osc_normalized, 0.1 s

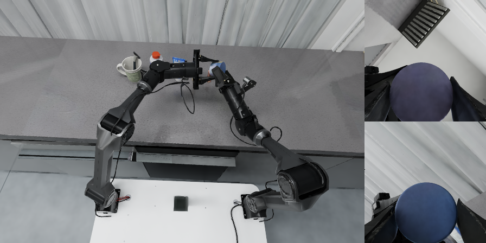R 418 -130 237, 90 40 19, 40 -57 -72, 58. L 432 -107 234, 15 -99 -7, 62 4 78, 55. Camera -109 8 795, 48 0 -88, 3 -100 2

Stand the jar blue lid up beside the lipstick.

[0.003, 0.001, 0.000, -0.002, 0.005, 0.001, 0.66, 0.003, -0.001, 0.000, 0.000, 0.005, 0.000, 0.73]
